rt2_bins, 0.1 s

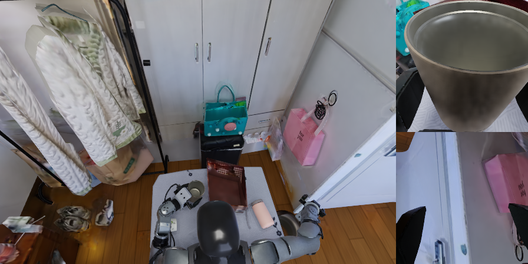R 241 -524 37, 49 -61 -62, 81 58 7, 81. L 285 66 156, 58 -76 -30, -81 -56 -17, 75. Camera -104 70 1063, 63 -3 -77, -6 -100 -1

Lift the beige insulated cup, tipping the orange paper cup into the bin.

0 130 130 128 130 128 127 0 128 128 128 128 128 128 31
